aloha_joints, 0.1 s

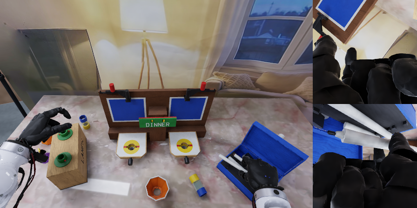R joints -61 -15 0 -111 11 43 -61, 386 -325 100, 52 43 -74, -76 63 -17, 10, tips -9 -138 176, -8 -161 176, -18 -134 104, -4 -136 98, 14 -135 95. L joints 114 -52 -106 -109 11 -10 1, 452 306 272, 41 -91 2, 91 41 0, 24, tips 11 137 194, 11 171 182, 1 131 108, 14 131 99, 30 132 94. Camera 84 -9 723, 71 2 -70, 3 -100 0
[1.996, -0.901, -1.850, -1.903, 0.195, -0.178, 0.018, 0.25, 0.011, 0.137, 0.194, 0.011, 0.171, 0.182, 0.001, 0.131, 0.108, 0.014, 0.131, 0.099, 0.030, 0.132, 0.094, -1.062, -0.257, -0.003, -1.943, 0.189, 0.751, -1.071, 0.11, -0.009, -0.138, 0.176, -0.008, -0.161, 0.176, -0.018, -0.134, 0.104, -0.004, -0.136, 0.098, 0.014, -0.135, 0.095]

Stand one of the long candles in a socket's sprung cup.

[1.996, -0.901, -1.850, -1.903, 0.195, -0.178, 0.018, 0.27, 0.011, 0.137, 0.194, 0.012, 0.170, 0.182, 0.001, 0.131, 0.108, 0.014, 0.131, 0.099, 0.030, 0.132, 0.094, -0.999, -0.254, -0.045, -1.927, -0.004, 0.765, -0.964, 0.00, -0.009, -0.138, 0.176, -0.008, -0.161, 0.176, -0.018, -0.134, 0.104, -0.004, -0.136, 0.098, 0.014, -0.135, 0.095]
